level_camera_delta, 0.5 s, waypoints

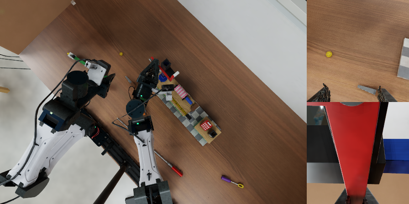R 3 632 205, 37 -8 93, -1 100 9, 10. L -175 683 183, 41 62 67, 85 0 -52, 39. Camera 911, -1 99 11, 100 1 0

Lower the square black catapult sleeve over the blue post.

R500485500497499500497 L500500500500500500501
